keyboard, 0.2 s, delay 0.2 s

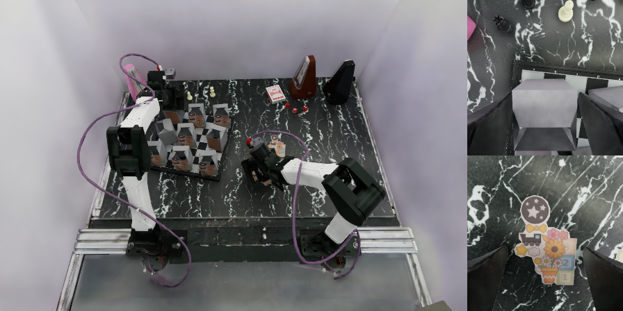R 74 938 431, -24 83 51, 90 0 43, 88. L -287 855 725, 5 72 70, 100 0 -8, 75. Camera 956, -3 88 48, 100 3 0

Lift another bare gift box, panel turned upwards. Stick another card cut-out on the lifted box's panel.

L> x1
